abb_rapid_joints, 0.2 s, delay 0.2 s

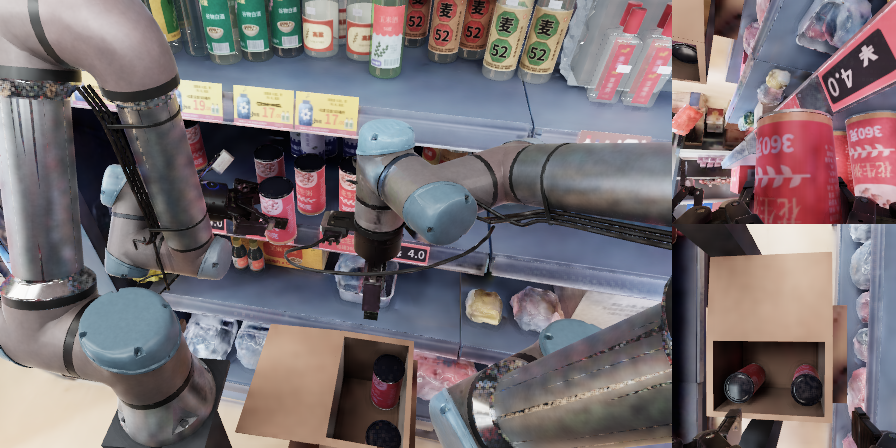R joints 120 -109 139 -115 -87 126, 163 -32 -249, -11 -1 -99, 99 -9 -11, 87. L joints 82 -64 154 -226 -150 41, 337 155 -211, 24 -91 -34, 97 26 0, 66. Camera -328 -6 373, 74 6 -67, 8 -100 0
T_ROB_R: MoveAbsJ [120.5,-108.9,138.9,-114.9,-86.7,126.3], vmax, fine, tool0;
T_ROB_R: g_MoveTo 87.4;
T_ROB_L: MoveAbsJ [82.1,-64.3,153.7,-225.5,-149.8,40.5], vmax, fine, tool0;
T_ROB_L: g_MoveTo 66.0;

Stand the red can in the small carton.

T_ROB_R: MoveAbsJ [120.5,-109.6,134.4,-111.2,-87.2,126.4], vmax, fine, tool0;
T_ROB_R: g_MoveTo 87.2;
T_ROB_L: MoveAbsJ [75.7,-62.6,155.3,-232.2,-147.3,36.1], vmax, fine, tool0;
T_ROB_L: g_MoveTo 25.6;
